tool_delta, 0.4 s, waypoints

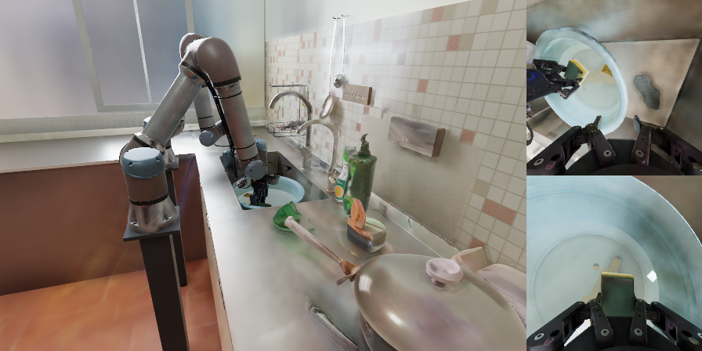R -18 635 1133, 1 100 0, -44 1 -90, 55. L -27 518 1357, 47 86 -19, -26 34 90, 67. Camera 701, 0 38 92, 100 0 0

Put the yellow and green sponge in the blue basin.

R498502514500499500532 L500500500500500500499
